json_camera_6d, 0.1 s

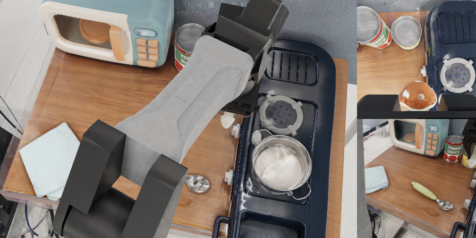R 84 -10 800, 9 11 99, 97 22 -11, 15. Camera 822, 0 -44 -90
{"arm": {"position": [0.084, -0.010, 0.800], "rotation": [0.230, -0.969, 0.086, 0.969, 0.220, -0.112], "gripper": 0.015}}

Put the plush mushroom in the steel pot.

{"arm": {"position": [0.112, 0.015, 0.772], "rotation": [0.086, -0.992, 0.095, 0.996, 0.082, -0.047], "gripper": 0.015}}
